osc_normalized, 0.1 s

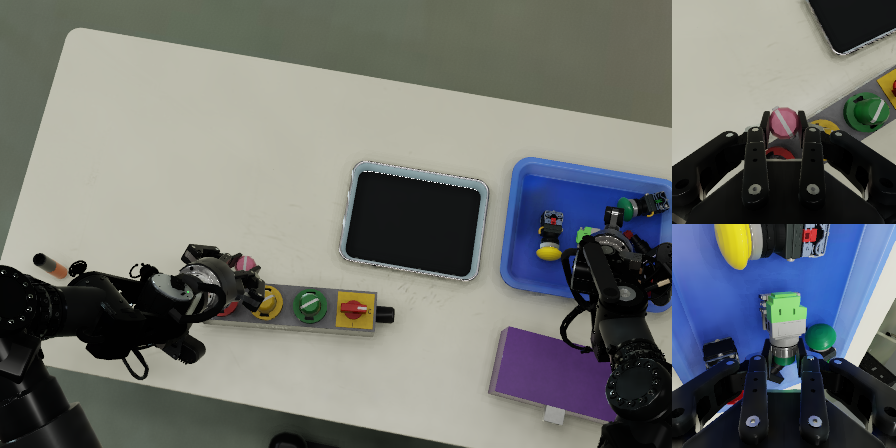R 520 -375 56, 42 -29 -86, 91 6 42, 27. L 362 191 128, 43 -21 -88, -43 -90 1, 32. Camera 135 9 1374, 25 4 -97, 18 -98 0

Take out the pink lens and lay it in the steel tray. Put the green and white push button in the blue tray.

[-0.002, -0.004, -0.001, -0.005, 0.000, 0.001, 0.70, 0.118, -0.134, -0.016, -0.005, -0.001, -0.011, 0.57]
